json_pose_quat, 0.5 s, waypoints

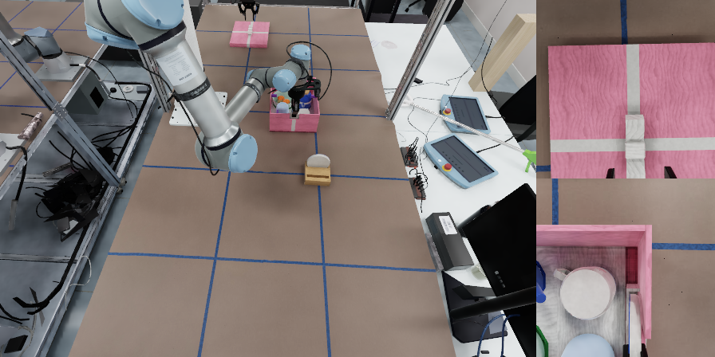R 480 -137 113, 0 2 -100, 3 -100 -2, 12. L 196 754 115, -1 -1 -100, -100 1 1, 49. Camera 401 -1120 1004, -2 56 -83, 100 4 0
{"right": {"position": [0.480, -0.137, 0.113], "rotation": [0.010, -1.000, -0.013, 0.002], "gripper": 0.012}, "left": {"position": [0.196, 0.754, 0.115], "rotation": [0.004, 0.705, -0.710, 0.000], "gripper": 0.049}}

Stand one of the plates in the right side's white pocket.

{"right": {"position": [0.481, -0.138, 0.114], "gripper": 0.028}}
